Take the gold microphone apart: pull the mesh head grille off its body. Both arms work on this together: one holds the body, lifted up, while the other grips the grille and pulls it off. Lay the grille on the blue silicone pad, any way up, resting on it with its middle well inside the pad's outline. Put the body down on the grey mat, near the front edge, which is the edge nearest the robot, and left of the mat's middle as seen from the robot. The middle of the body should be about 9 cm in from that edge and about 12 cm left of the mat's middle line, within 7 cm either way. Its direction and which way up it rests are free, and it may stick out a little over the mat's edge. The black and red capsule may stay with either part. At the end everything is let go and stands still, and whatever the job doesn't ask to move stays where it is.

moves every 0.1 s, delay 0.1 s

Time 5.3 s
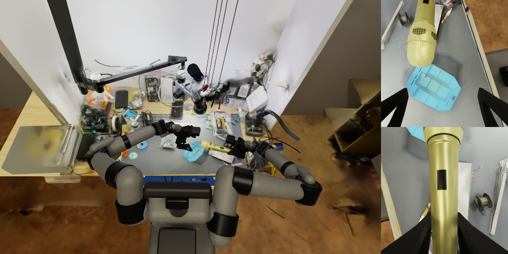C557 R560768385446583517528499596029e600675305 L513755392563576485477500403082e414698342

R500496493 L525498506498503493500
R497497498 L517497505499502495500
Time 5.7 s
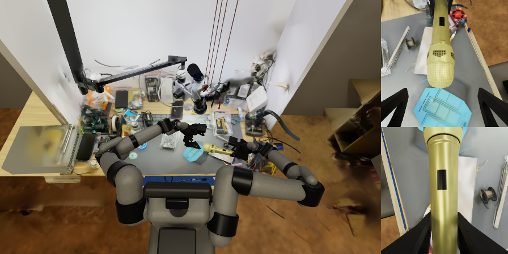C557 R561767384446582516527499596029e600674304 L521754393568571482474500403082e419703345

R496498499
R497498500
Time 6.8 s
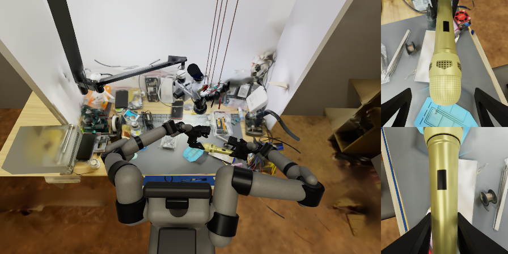C557 R560767384444582516527499596029e600674304 L528760392569570481474500404074e425708346

L517517495
L514514495
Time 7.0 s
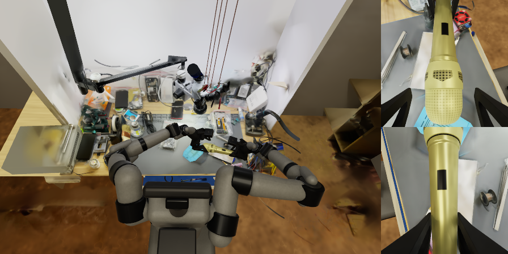C557 R560767384444582516527499596029e600674304 L532764391569570481474500404073e428710346

L510511497
L507509497
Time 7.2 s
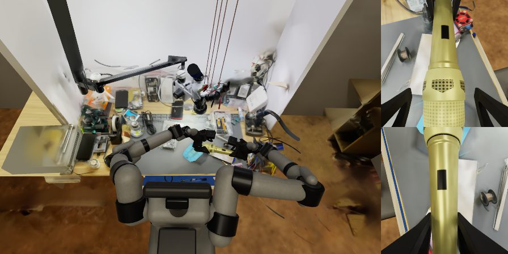C557 R560767384444582516527499596029e600674304 L534766391569570481474500404073e430711347

L504506498500499500460
L501504499500499500460
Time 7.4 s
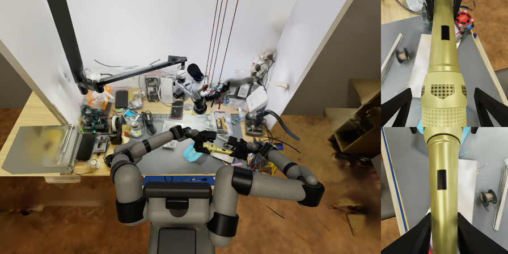C557 R560767384444582516527499596029e600674304 L535766390569570481474500403058e430712347

L500503499500499501460
L499502500501499501460
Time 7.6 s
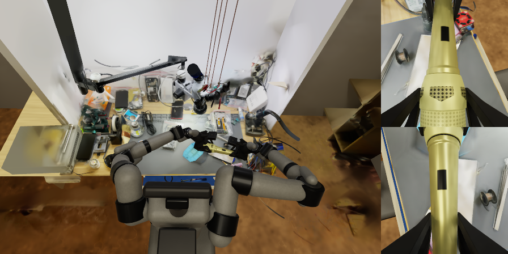C557 R560767384445582516527499596029e600674304 L535767390569570481474500403050e431712347

L500502500501500500460
L499503500500500501460
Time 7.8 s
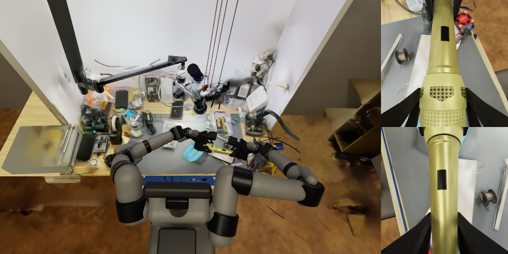C557 R560767384445582516527499596029e600674304 L535767390569570482474500403050e431712347

L495500501
L491499502
